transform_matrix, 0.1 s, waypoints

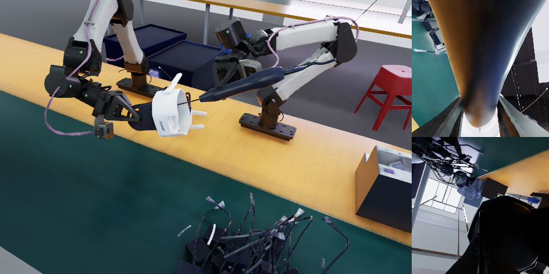R 387 8 182, -12 95 -29, -90 -23 -38, 3. L 238 180 245, 96 12 -26, 28 -30 91, 35. Camera 881 421 580, -75 -32 -58, -44 90 7
right matrix: 0.427 -0.896 -0.122 0.387 -0.212 -0.230 0.950 0.008 -0.879 -0.380 -0.288 0.182; gripper: 0.003
left matrix: -0.029 0.285 0.958 0.238 0.945 -0.305 0.119 0.180 0.326 0.909 -0.260 0.245; gripper: 0.035

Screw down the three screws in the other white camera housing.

right matrix: 0.422 -0.896 -0.135 0.385 -0.208 -0.240 0.948 0.011 -0.882 -0.372 -0.288 0.183; gripper: 0.000
left matrix: -0.057 0.278 0.959 0.237 0.938 -0.314 0.147 0.188 0.342 0.908 -0.243 0.245; gripper: 0.000
